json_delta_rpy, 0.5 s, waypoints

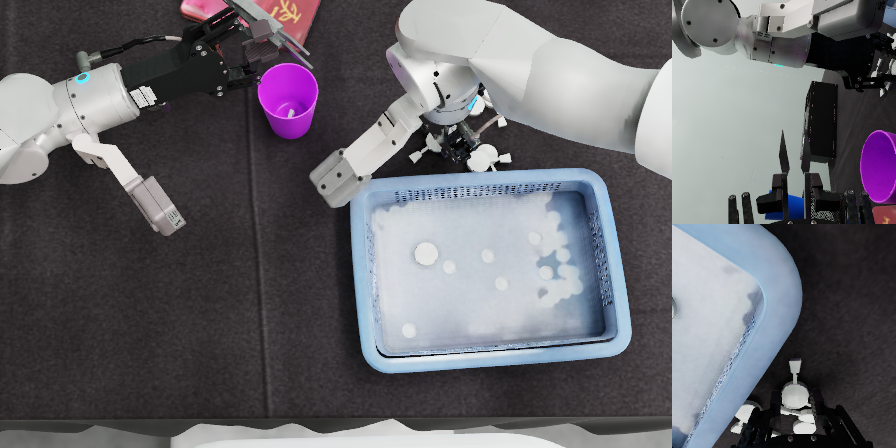R 447 -124 19, 10 -13 -99, 81 59 1, 28. L 494 65 150, 36 -93 7, -12 -12 -99, 26. Camera 132 8 846, 25 -2 -97, 0 -100 2

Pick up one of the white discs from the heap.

{"right": {"position": {"x": -2.0, "y": 0.0, "z": 10.0}, "rotation": {"roll": 0.2, "pitch": -0.2, "yaw": -0.1}, "grip": 0.26}, "left": {"position": {"x": 0.0, "y": -0.3, "z": 0.5}, "rotation": {"roll": -0.1, "pitch": 0.0, "yaw": 0.0}, "grip": 0.34}}
